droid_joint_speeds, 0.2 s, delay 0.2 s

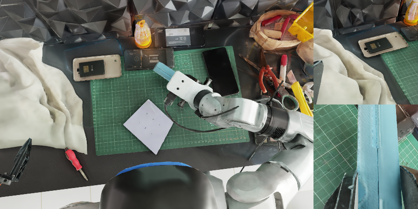R joints -43 -62 43 -40 69 55 -29, 287 -83 73, 66 34 -67, 69 -63 36, 27. L joints 15 46 93 -44 -36 80 -79, 164 286 226, 89 -34 -29, -35 -94 2, 82. Camera 95 3 685, 22 -3 -98, -11 -99 0

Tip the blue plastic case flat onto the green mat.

[0.02, -0.20, 0.50, 0.14, -1.12, -0.69, 0.58, 1.00, 0.00, 0.00, 0.00, 0.00, 0.00, 0.00, 0.00, 0.00]
